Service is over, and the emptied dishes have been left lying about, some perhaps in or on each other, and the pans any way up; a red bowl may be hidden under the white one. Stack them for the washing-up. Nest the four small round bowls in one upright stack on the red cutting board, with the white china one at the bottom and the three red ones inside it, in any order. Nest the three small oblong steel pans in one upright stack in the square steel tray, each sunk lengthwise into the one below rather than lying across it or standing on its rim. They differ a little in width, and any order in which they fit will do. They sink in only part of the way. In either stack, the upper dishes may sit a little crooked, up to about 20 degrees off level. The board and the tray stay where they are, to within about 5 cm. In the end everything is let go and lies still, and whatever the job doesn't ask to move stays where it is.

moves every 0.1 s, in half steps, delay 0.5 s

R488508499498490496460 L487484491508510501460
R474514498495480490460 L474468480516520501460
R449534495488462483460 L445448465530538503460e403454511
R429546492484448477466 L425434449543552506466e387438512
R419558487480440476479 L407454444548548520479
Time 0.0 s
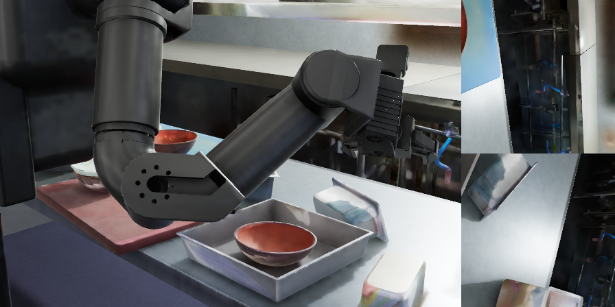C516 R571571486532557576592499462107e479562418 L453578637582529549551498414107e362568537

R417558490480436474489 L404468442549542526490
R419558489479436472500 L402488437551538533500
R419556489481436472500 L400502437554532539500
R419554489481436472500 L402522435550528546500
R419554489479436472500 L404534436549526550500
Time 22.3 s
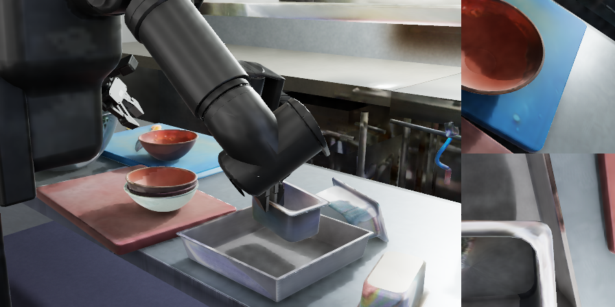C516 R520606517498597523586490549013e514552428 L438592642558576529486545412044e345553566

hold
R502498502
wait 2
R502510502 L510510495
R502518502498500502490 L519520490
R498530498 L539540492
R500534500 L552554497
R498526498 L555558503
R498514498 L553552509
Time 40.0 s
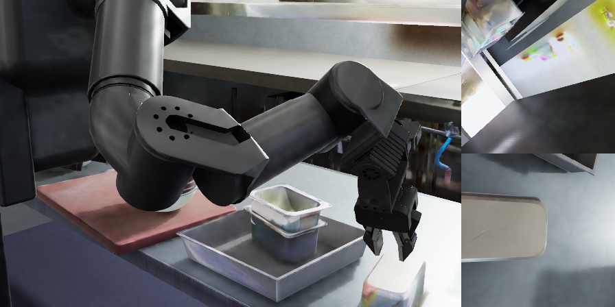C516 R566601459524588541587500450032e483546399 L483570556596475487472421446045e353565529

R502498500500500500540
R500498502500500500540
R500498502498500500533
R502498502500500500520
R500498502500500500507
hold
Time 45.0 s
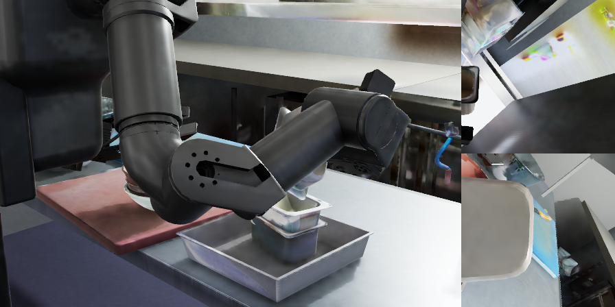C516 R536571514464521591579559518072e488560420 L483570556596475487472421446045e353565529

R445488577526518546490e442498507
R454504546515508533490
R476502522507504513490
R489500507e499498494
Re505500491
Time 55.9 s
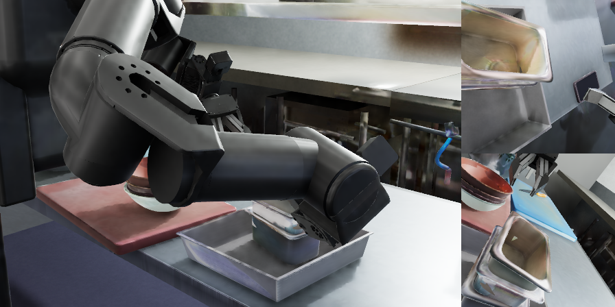C516 R528585479480529594564576490105e473535390 L508583538545561435414509450039e400543595

hold
hold
hold
hold
hold
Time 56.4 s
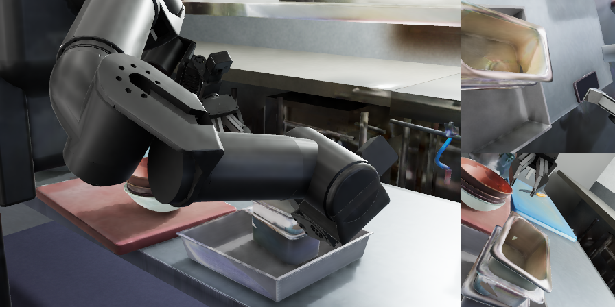C516 R528585479480529594564576490105e473535390 L508583539545561435414509450039e400543595

done
